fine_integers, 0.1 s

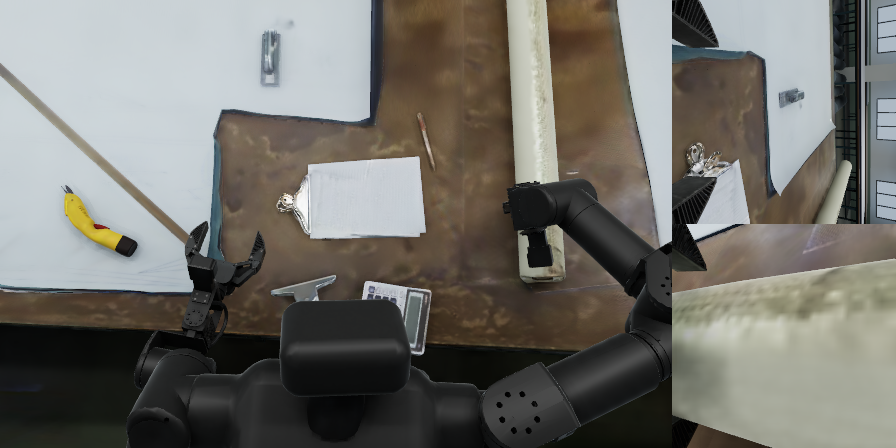R 484 -454 35, 38 -46 -80, -1 86 -51, 108. L 367 229 139, 95 -14 -29, -15 -99 -1, 108. Camera 16 -5 1255, 30 2 -95, 5 -100 -1
48419,-45396,3469,-1561,26664,-7202,10800,36712,22939,13857,24502,-1860,18243,10800

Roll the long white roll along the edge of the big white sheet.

48255,-48448,3637,-1483,26615,-7463,10790,36712,22939,13857,24502,-1860,18243,10800
